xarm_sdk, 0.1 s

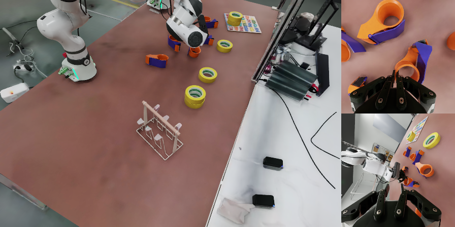R 476 -112 271, -43 83 -36, 53 -10 -84, 42. L 352 91 64, 0 0 -100, -39 -92 0, 7. Camera 851 -1134 873, -22 55 -80, 89 45 6
right.set_servo_cartesian([476.1, -111.5, 271.2, -113.3, -23.2, 37.1])
right.set_gripper_position(396)
left.set_servo_cartesian([351.6, 90.6, 64.2, 180.0, -0.1, -22.7])
left.set_gripper_position(71)

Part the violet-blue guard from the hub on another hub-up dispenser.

right.set_servo_cartesian([524.1, -107.8, 233.5, -133.5, -23.3, 47.2])
left.set_servo_cartesian([352.0, 89.6, 43.9, 179.3, 0.4, -22.7])
left.set_gripper_position(1)
